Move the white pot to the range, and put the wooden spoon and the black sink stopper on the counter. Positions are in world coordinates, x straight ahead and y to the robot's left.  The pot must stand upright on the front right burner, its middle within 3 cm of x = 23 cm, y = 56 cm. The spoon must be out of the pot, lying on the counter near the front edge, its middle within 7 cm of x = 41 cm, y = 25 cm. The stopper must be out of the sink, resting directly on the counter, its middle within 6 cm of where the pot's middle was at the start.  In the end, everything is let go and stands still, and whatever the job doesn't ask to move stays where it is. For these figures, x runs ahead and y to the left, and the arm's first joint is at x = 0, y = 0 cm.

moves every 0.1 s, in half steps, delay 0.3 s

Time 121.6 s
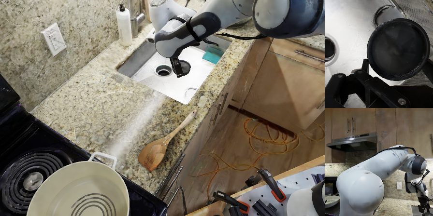C554 R515691441522597508528501404079e568565357

R439486423
R436488428
R434488430
R435488434
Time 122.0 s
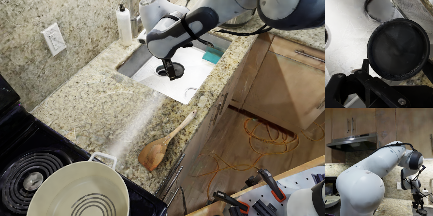C554 R506685429522597506528500404079e565558353

R433486435
R434486437
R434486437
R434486437
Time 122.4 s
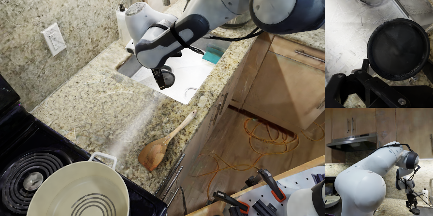C554 R496686418522597505528499404079e560558351

R432488437
R432490437
R432492437
R433504441
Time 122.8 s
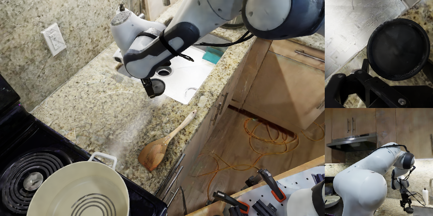C554 R486687408522597506528500404079e555558347

R439512448
R451514463
R462524481
R468528496
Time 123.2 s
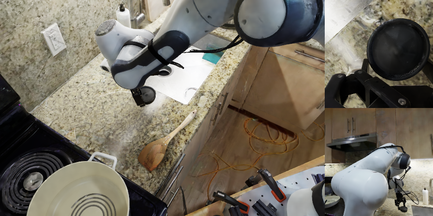C554 R477688397522597507529500404079e551558344

R472530503
R473528507
R474518511
R475514515
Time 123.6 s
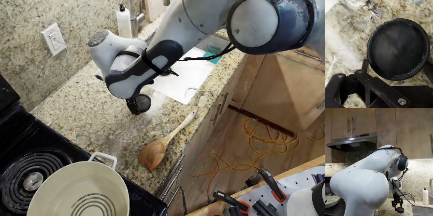C554 R473692391523597506529499404079e548560342

R475512517502502506490
R478512518502502506490
R480514518
R482516519
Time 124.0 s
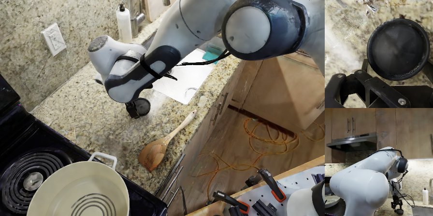C554 R472696390523597505528498404079e547564343

R482512519503500505490
R481506521503500505490
R481506521503500505490
R483506521503500505490
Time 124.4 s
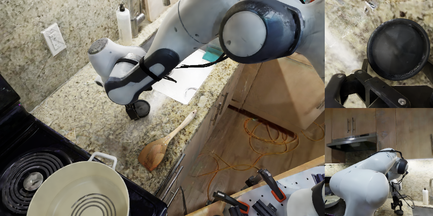C554 R472698390523597504527498404079e546565343

R483506521503498505490
R483506521502498506490
R483506521502498506490
R483506521502498506490
R483506521502498506490
R483506521502498506490
R484506519502498506490
R488506516
R492504510
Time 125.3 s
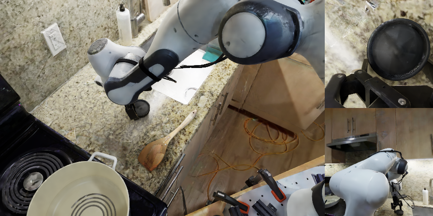C554 R471698390523597505527498404079e546566343

R494504508
R496504507
R495504505
R493504506501498504514
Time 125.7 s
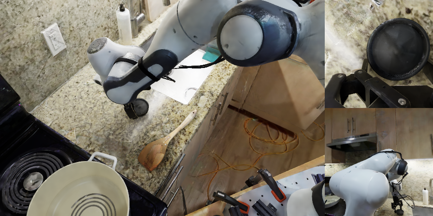C554 R470698391522597505526499404079e545567343

R491504504
R485504504
R480504501
R472500497
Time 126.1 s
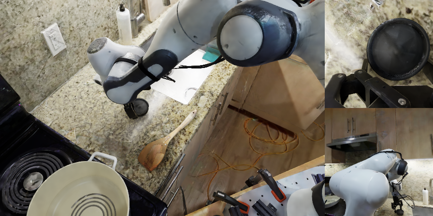C554 R470698392522597505526499404080e545567343

R467496494
R469472493
R476448494
R493412498
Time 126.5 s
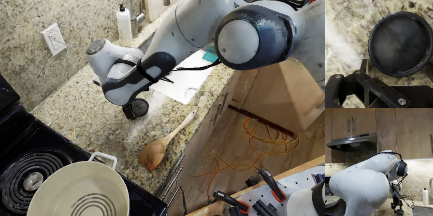C554 R468700392521598505527500404082e544569343

R510382497
R534376497
R554380492495500497500
R578398488493498496500
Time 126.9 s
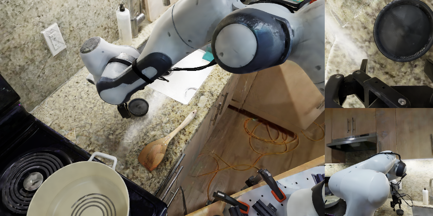C554 R463696392519598508527502404082e543568342

R591412485493498496500
R592422480491498496500
R587426477491498498500
R565442473493498498500
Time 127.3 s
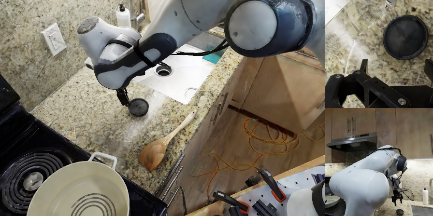C554 R466682397519598509527504404082e547559341

R548456469494498500500
R530470465
R522478465494498500500
R517482469
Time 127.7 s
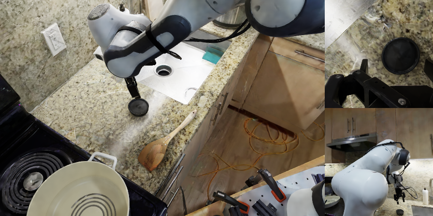C554 R475674399520598508527502404082e553551342

R516480473
R516480475
R516480475
R516480475
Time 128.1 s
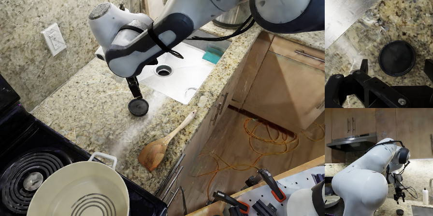C554 R476674397521597507527501404082e554549342

R516480475
R514478476
R514478476
R515480478
R517486477
R517490479
R514492482
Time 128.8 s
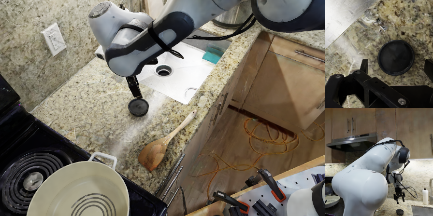C554 R476673397521598507527501404082e554548341

R511494485
R509496485
R509496487
R509496487
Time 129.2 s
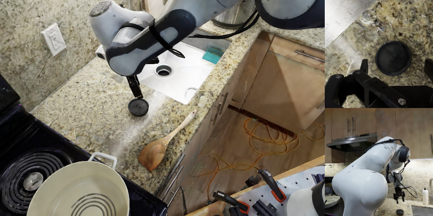C554 R477672396521598506527501404082e555547341

R508494490
R506494492
R504496493
R504496493
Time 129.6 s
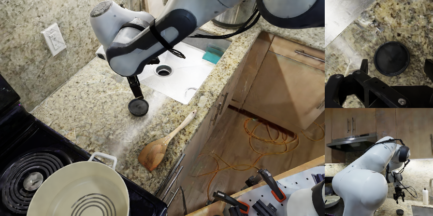C554 R478672395521598506527500404082e555547341

R504498493
R504498493
R502498493
R502496493
R503496495
R503496495
R503498495
R501498496
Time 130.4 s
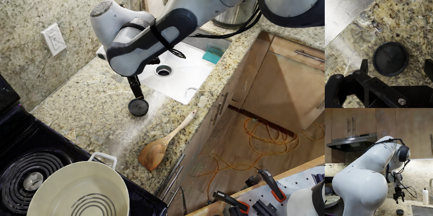C554 R478672395521598506527500404082e555546341

hold
hold
hold
hold
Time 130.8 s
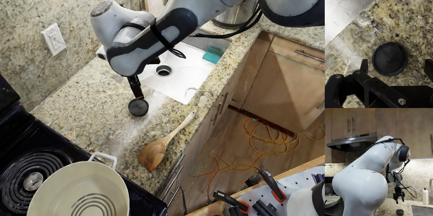C554 R478671395521598505527499404082e555546341

done
